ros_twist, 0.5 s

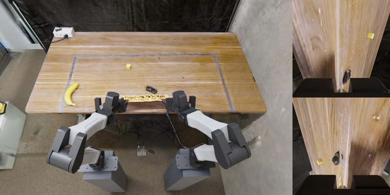R 321 -97 94, 74 18 -64, -65 0 -76, 2. L 322 100 92, 74 -18 -65, 66 0 75, 2. Camera -195 25 965, 52 -3 -85, -3 -100 2

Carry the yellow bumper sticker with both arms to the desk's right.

right_twist: {linear: {x: 0.004, y: -0.009, z: 0.005}, angular: {x: 0.00, y: 0.00, z: -0.02}}
right_gripper: {position: 0.000}
left_twist: {linear: {x: 0.009, y: -0.008, z: 0.005}, angular: {x: 0.00, y: 0.00, z: -0.02}}
left_gripper: {position: 0.000}
